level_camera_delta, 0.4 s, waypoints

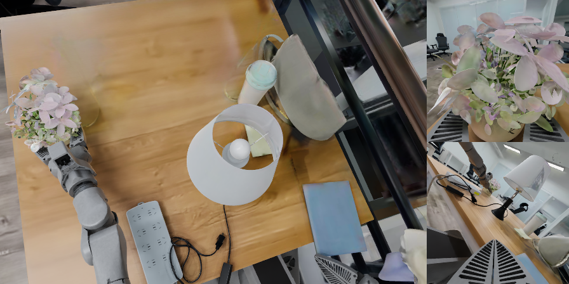R 427 836 -30, -73 19 66, 43 -61 66, 0. L -348 829 323, -55 33 77, 82 1 58, 119. Camera 878, 13 93 35, 99 -14 0

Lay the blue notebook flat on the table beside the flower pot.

R495501491504494496500 L500500500500500500501
